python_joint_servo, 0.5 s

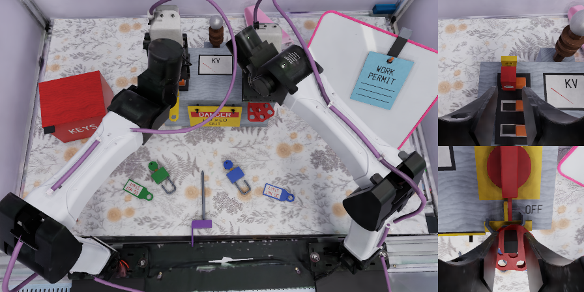R joints 36 113 114 -67 20 34, 375 -77 207, 51 -4 -86, -4 -100 3, 29. L joints -31 94 79 -8 -27 -11, 455 117 261, 93 -3 -36, -4 -100 0, 25. Camera 22 27 893, 31 -1 -95, -3 -100 0
right.servo_j([0.631, 1.964, 1.982, -1.167, 0.343, 0.595])
right.gripper.move(0.029)
left.servo_j([-0.546, 1.644, 1.372, -0.144, -0.470, -0.199])
left.gripper.move(0.025)

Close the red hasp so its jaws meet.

right.servo_j([0.649, 1.931, 2.079, -1.263, 0.319, 0.552])
right.gripper.move(0.080)
